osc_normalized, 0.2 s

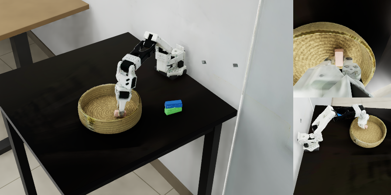R 305 88 29, 28 8 -96, 50 84 21, 17. Camera 909 871 854, -53 -58 -61, -74 68 0

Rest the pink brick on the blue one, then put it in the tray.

[0.002, 0.000, -0.032, 0.009, -0.034, 0.000, 1.00]
